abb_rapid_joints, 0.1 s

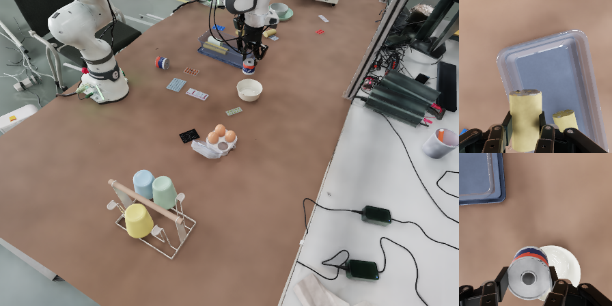R joints 0 26 36 -107 -18 128 -40, 523 -182 146, 0 2 -100, 100 -8 -1, 53. L joints -25 24 -29 -111 15 131 -45, 379 47 128, -2 0 -100, -28 -96 0, 33. Camera 884 -1138 848, -24 54 -81, 89 46 4
T_ROB_R: MoveAbsJ [0.2,26.1,35.8,-107.5,-18.1,128.2,-40.5], vmax, fine, tool0;
T_ROB_R: g_MoveTo 53.3;
T_ROB_L: MoveAbsJ [-24.9,24.5,-29.2,-111.4,15.4,131.0,-45.4], vmax, fine, tool0;
T_ROB_L: g_MoveTo 33.5;

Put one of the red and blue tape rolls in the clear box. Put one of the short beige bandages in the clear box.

T_ROB_R: MoveAbsJ [1.4,23.6,37.0,-109.3,-17.7,127.1,-39.0], vmax, fine, tool0;
T_ROB_R: g_MoveTo 13.5;
T_ROB_L: MoveAbsJ [-29.8,24.1,-27.5,-112.9,15.7,133.1,-61.4], vmax, fine, tool0;
T_ROB_L: g_MoveTo 0.2;
